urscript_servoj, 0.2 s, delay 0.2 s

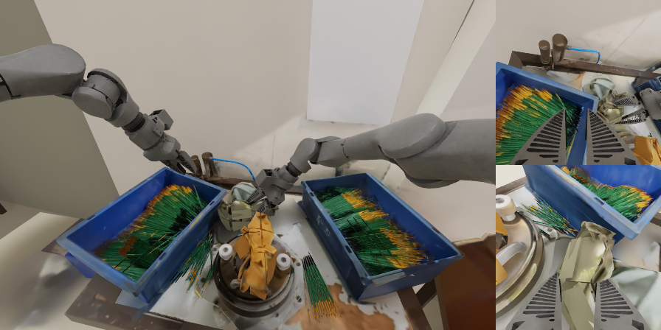R joints 18 -15 -140 -43 66 26 52, 443 14 65, -4 60 -80, 93 32 18, 65. L joints -31 71 98 -100 -133 55 29, 458 226 252, 41 -31 -85, -20 -95 25, 35. Base. Camera -116 26 636, 85 -1 -53, 0 -100 2
servoj([0.3065, -0.2659, -2.4395, -0.7551, 1.1500, 0.4470, 0.9112]) # right
rq_move(118) # right
servoj([-0.5362, 1.2388, 1.7163, -1.7371, -2.3248, 0.9660, 0.5100]) # left
rq_move(181) # left
set_base([0.000, 0.000, 0.0000])

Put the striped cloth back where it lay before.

servoj([0.4498, -0.4416, -2.5297, -1.1617, 0.9162, 0.4832, 0.4624]) # right
rq_move(213) # right
rq_move(179) # left
